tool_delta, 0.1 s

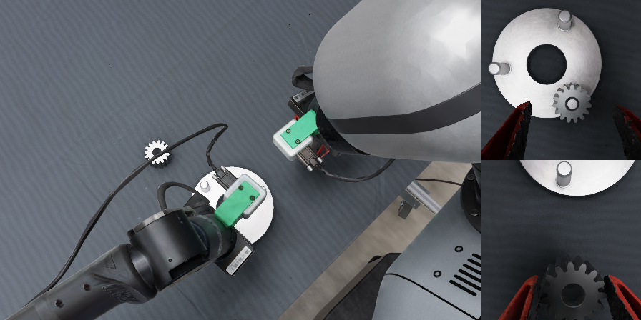R 105 733 265, -26 94 -21, -63 0 78, 42. L -21 720 127, 23 94 26, 74 0 -67, 62. Camera 805, 0 95 31, 100 0 0

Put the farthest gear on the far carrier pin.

R500500500500500500486 L500496502500500500501
